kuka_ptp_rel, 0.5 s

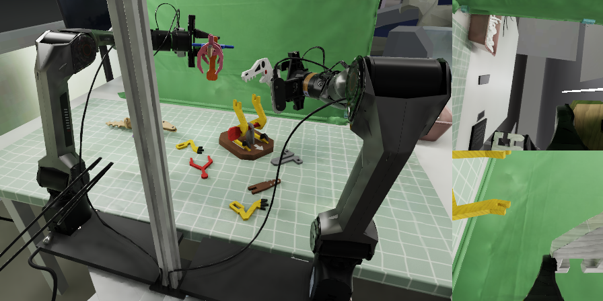R joints 9 80 -48 -67 -33 -41, 387 -122 276, 76 62 -19, 6 22 97, 56. L joints -1 104 -88 -92 60 4, 468 92 339, 49 -87 -8, 12 -3 99, 24. Camera -390 -207 531, 81 25 -54, 29 -96 0

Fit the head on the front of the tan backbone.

R: PTP_REL {A1 3.03, A2 1.12, A3 -4.05, A4 -3.84, A5 -8.75, A6 8.23}
R: GRIP(14.3)
L: GRIP(0.0)
